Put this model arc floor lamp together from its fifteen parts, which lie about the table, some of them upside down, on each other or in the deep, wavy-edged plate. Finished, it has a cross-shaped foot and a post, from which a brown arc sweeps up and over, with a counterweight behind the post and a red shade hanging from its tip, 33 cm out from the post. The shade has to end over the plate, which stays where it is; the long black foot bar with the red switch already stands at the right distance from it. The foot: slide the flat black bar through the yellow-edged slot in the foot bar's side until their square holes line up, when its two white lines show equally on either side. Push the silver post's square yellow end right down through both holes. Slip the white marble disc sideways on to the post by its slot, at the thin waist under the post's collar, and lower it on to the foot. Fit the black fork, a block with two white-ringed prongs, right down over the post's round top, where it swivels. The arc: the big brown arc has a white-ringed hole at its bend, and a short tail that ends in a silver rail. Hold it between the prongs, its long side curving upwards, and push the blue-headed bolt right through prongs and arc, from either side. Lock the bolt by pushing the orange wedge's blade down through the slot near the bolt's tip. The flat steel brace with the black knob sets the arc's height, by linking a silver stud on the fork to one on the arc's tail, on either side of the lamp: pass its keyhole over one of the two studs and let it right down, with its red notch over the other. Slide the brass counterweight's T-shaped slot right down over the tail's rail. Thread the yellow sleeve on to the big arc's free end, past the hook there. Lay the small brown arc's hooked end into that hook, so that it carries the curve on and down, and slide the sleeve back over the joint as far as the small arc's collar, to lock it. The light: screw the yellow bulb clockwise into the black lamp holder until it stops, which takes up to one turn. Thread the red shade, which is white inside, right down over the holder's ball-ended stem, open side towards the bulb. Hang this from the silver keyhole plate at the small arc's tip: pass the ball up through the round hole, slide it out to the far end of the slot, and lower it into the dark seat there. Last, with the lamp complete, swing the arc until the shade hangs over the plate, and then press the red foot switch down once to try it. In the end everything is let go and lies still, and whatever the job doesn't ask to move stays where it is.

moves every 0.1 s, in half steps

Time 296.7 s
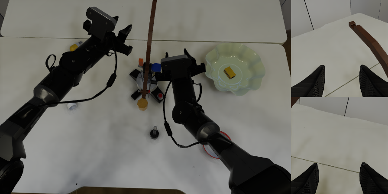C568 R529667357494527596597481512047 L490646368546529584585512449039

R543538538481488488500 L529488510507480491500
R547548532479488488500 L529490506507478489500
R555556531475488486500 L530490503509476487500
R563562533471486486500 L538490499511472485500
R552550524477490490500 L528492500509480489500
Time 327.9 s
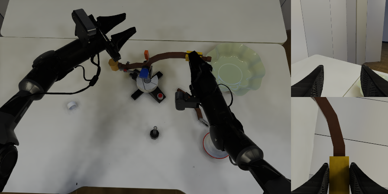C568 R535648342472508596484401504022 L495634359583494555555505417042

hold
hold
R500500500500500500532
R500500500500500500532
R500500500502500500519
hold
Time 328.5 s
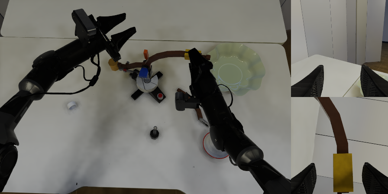C568 R536649342472509596484401504053 L495634359583494555555505417042

hold
R500496502
R498496502
hold
hold
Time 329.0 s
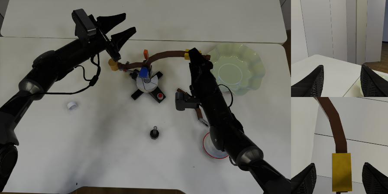C568 R536648342472508596484401503053 L495634359583494555555505417042

hold
hold
hold
R508502471498498502500 L500492500493498493506
R515502442496498504500 L500486500486496483506
R521502422496498504500 L500482500482494477500
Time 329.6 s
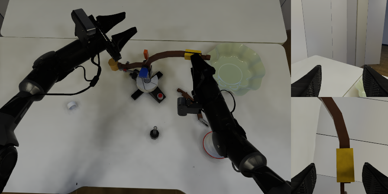C568 R537649337473509596485401505053 L495632359583492556556500417047

R515508438489492517500 L511482493473496470500
R509518461482488528500 L523486488469500467500
R506528479475488536486 L540490478465504463500
R507538485471490539486 L552496471465506463500
R509540491469492539493 L559502467463506465500
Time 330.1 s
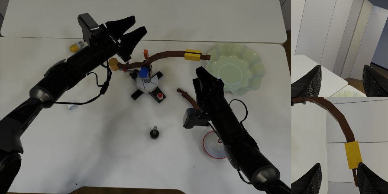C568 R539652330465513593502401514040 L501630355581486557553473419047

R509542493467494539500 L561504465463508465500
R510544499465496539500 L561506463463508465500
R510552503463498539500 L559508463463508465500
R511556507463498537500 L555512465463506467500
R511552509463500537500 L553514465461506467500
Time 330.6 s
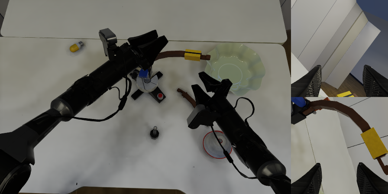C568 R541659330458521588529411534040 L514631346580481557538443428047

R511550511465500537500 L550518470461504467500
R509548513465502535500 L548522472459504467500
R509550513463502535500 L542526476459502469500
R509550513463502533500 L538530479459500469500
R511556511461502534500 L531532481459498471500
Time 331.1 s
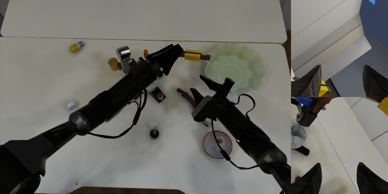C568 R542670332452532582551434555040 L525633339575479562519416448047

R511560509461502532500 L527534486459496471500
R511562509460504530500 L521536488459494471500
R513562507460506528500 L519538490459494471500
R514564505458506526500 L513540491459492471500
R516568503456508524500 L509542493459490471500
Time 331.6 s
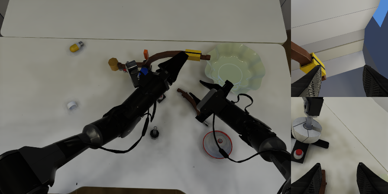C568 R544682333447543573564463567040 L529639335568483571502403475047

R518572500456508522500 L504544496460488473500
R520576498456510520500 L500544498462486473500
R524574498457510516500 L498544500464486475500
R524566496461510511500 L496542500468488479500
R522556496467510509500 L496538500474490482500
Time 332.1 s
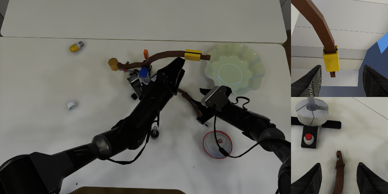C568 R547696332444555562571492570040 L528646334558491581485401500047

R522548496472508504500 L498526500485494489500
R522542498478508502500 L500518500494496497500
R522536498482508500500 L502510502
R520530500486508499500 L502508502
R520526500488506499500 L502508502
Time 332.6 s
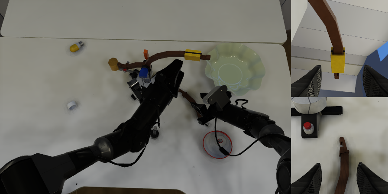C568 R548702331444561556573504568040 L528648334556494583482402505047

R520526500488506499500 L502506502
R518526500488506499500 L502504502
R518524500490506499500
R516518501494504497500
R514512503496504496500
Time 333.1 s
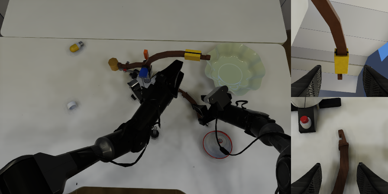C568 R549705330444563554574509566040 L528649334556494583482402505047

R512510503
R512508503
R512510503
R512510503
R510508503
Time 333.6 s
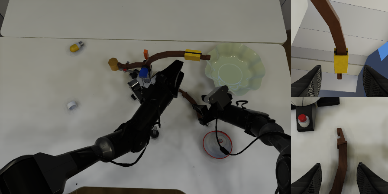C568 R550706331445564554575509566040 L528649334556494583483402504047

R508504501
R504502502
hold
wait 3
R487512511
R478520520
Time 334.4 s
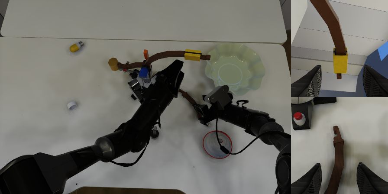C568 R551707332446565554576509565040 L528648334556494583482402504047

R478520520
R475518518
R477514518
R479514518
R481512516
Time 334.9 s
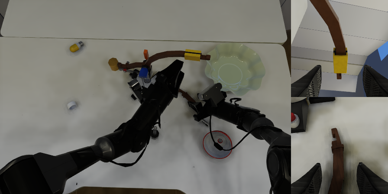C568 R547712335447565554576510564040 L528648334556494583482402504047

R483508512
R485508511
R485508511504498500500
R485508511
R487506509
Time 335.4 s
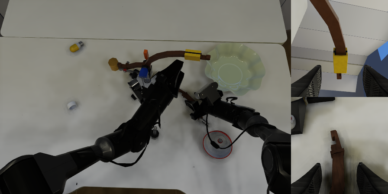C568 R545714337446565554576509565040 L528648334556494583482402504047

R490502505
R492498503
R494498503
R494498503
R494496503
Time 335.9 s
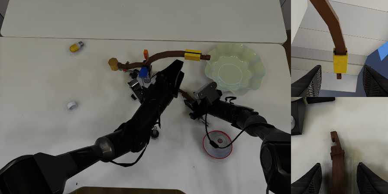C568 R545714338446565554576509565040 L528648334556494583482402504047

R494498501
R496498500
hold
hold
hold
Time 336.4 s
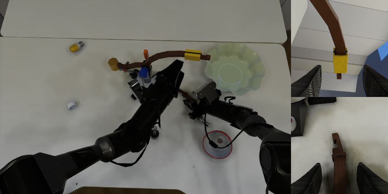C568 R544714338446565554576508565040 L528648334556494583482402504047

R500500500500500500460
R500500500500500500460
R500500500500500500475
R500500500500500500487
R500500500500500500487
R500500500500500500487
R500488500
R500478500
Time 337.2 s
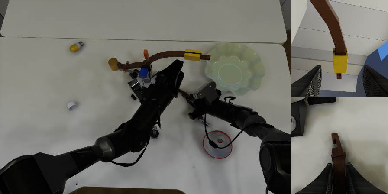C568 R544714338446565554576508565013 L528648334556494583482402504047

R500458498
R500436500
R500446500
R500466500
R500484500
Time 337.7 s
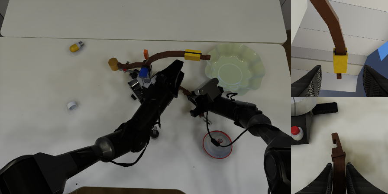C568 R544708338446565554576509565013 L528648334556494583482402504047

R500490500
R500490502
R500488502
R500490500
R500492500
R500496500
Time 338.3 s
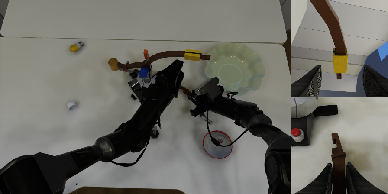C568 R544706338446565554575508565013 L528648334556494583482402504047

hold
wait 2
L507500509
L514500521
L518500527
L521502530
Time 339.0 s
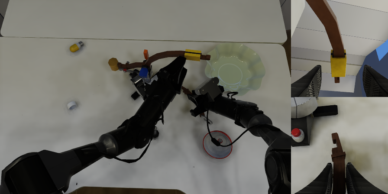C568 R544706338446565554575508565013 L530647337556492583481402503047

L514504519
L514504517
L514504517
L515504517
L511506511
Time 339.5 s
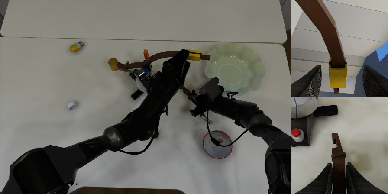C568 R544706338446564554575508565013 L532647342556492583481402503047

L511506509
L511506511
L509504507
L509504509
L509504511
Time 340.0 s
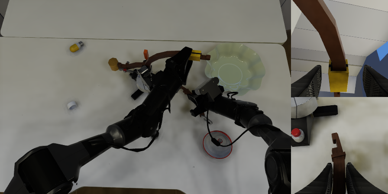C568 R544706338446565554575508565013 L534647343556492582481402503047

L507506509
L505508506496500502460
L502508502498500502460
L500506502498500502467
L498498500498498500480
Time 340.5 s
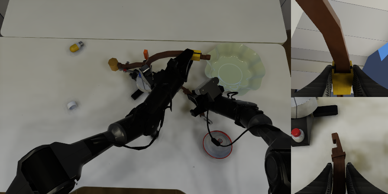C568 R544706338446565554575508565013 L535648344556493582483402503021

L498498500498498500480
L498500500498500500480
hold
hold
hold
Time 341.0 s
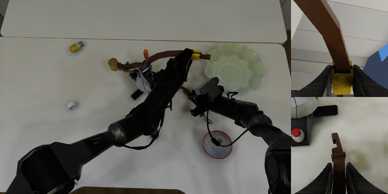C568 R544706338446565554575508565013 L535648345556493583483402504021

hold
hold
hold
hold
R507488507511496493490 L499498488502510500490
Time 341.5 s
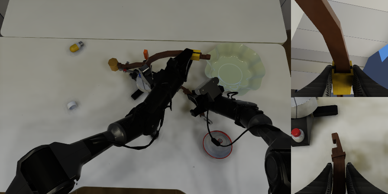C568 R544706338446564554575508565013 L535648344556494582483402504021

R513474513525490486490 L494498478502520500490
R518464519534488479490 L493498470502528500490
R518460519538488477490 L493498466502530500490
R522458518540490474490 L491498467502530500490
R521456516540490474490 L489500467502530500490
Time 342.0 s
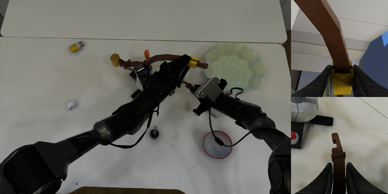C568 R546699341449558564568481571013 L533648339571494571484402508021

R523450516540492474490 L487500469502530498490
R523448516540492474490 L487498469502532498490
R521442514540494474490 L492498479502522498490
R519438510540494474490 L497498486502512498490
R517430509540496476490 L499498494
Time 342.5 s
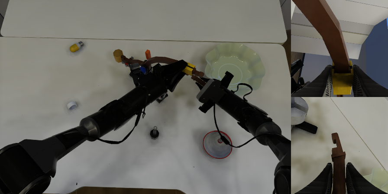C568 R550687343455548575557451566013 L531648335580494559486401510021

R515428507542498476490 L500498496
R512420505542498478490
R510414501544498480490
R508406497545500482490
R508402495547504482490
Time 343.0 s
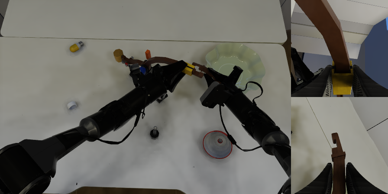C568 R553672344461532586546426549013 L531648334580493559485402510021

R506432497533504489490
R505432494531504489490
R507424489533506489490
R505434490529504491490
R507428487531506491490
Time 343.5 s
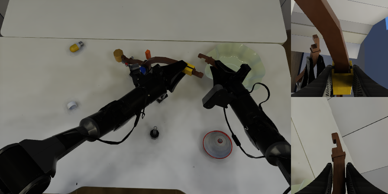C568 R554658342466517592539413531013 L531648334580493559485402509021

R506422481533508491490
R507432483530508493490
R506426477531508491490
R508420471534510493490
R508430471532510493490
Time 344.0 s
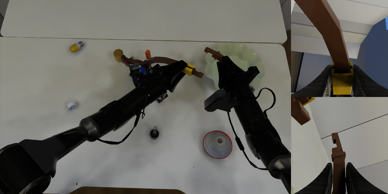C568 R555644337471501596534406511013 L531648334580493559485402509021

R505428463531512491490
R504428455533514489490
R502436458529512489490
R488460455523508482490
R476484454514504477490
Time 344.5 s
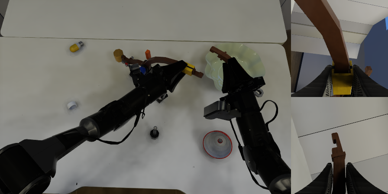C568 R555634329477488596526404494013 L531648334580493559484402509021

R472496456510504475490
R475506470504502478490
R480512482501500484490
R485516489497498488490
R489518493497498490490
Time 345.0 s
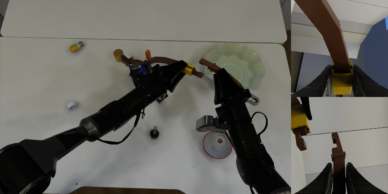C568 R548636323473490596510401493013 L531648334580493559484402509021

R492514495497498490490
R490514495497498492490
R490512495497498492490
R488512495497498492490
R492510497499500492490
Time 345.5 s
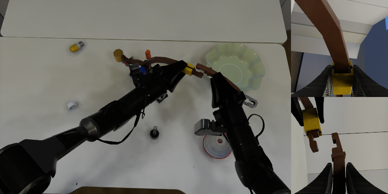C568 R546639321471494596505400495013 L531648334580493559484402509021

R496506498
hold
hold
hold
hold
